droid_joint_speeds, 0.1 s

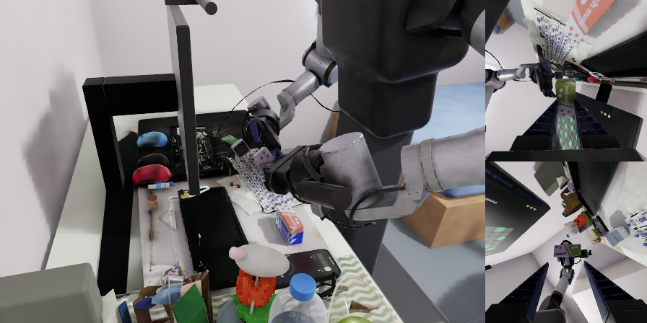R joints 5 -23 22 -85 -133 61 -91, 252 1 146, 38 92 7, -51 28 -81, 71. L joints -17 77 -49 -114 146 31 -9, 268 94 163, 14 -87 -47, 86 34 -38, 30. Camera 500 722 574, -22 -83 -51, -97 25 1

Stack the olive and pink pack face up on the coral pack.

[0.22, -0.60, -0.04, -0.60, 0.20, -0.43, 0.58, 0.32, -0.29, -0.08, -0.16, 0.37, -0.17, 0.55, 0.02, 1.00]
